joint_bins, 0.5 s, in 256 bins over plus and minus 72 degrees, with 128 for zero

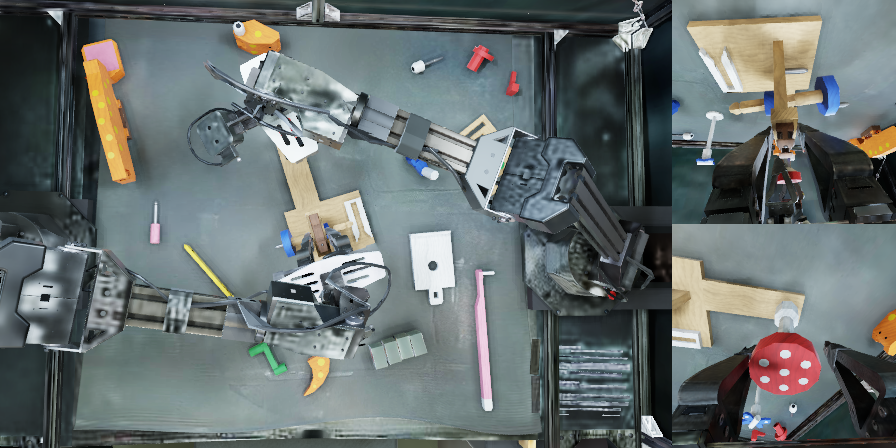R joints -22 45 -47 -1 92 -49, 204 44 113, 1 -2 -100, 88 48 0, 63. L joints -9 35 -23 27 90 60, 28 -8 114, 49 13 -86, -30 95 -2, 22. Camera 10 10 846, 5 -6 -100, 1 -100 6

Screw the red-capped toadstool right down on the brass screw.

128 126 132 128 126 29 255 128 128 128 128 128 128 0
